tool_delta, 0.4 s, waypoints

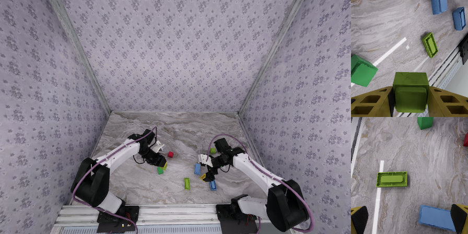R 157 765 308, -71 71 -6, -4 4 100, 81. L -54 757 328, 62 76 -18, 67 -63 -39, 31. Camera 875, 2 73 68, 100 -3 0

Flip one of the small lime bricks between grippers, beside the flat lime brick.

R558525505501544497501 L531545496455521485489
